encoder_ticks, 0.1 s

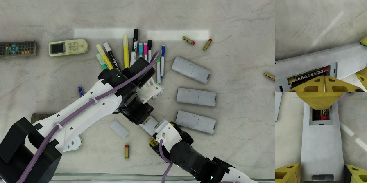R joints 59 84 13 29 9 9, 186 -59 14, 53 53 -66, 72 -70 1, 44. L joints -43 117 82 -52 23 -1, 236 -2 35, -25 -30 -92, -62 -68 39, 0. Camera 151 -1 847, 20 1 -98, 0 -100 -1
2717,3003,2195,2379,2156,2146,44,1561,3383,2977,1453,2305,2039,0

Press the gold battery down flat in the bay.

2717,3003,2195,2379,2156,2146,35,1560,3413,2958,1487,2313,2039,0
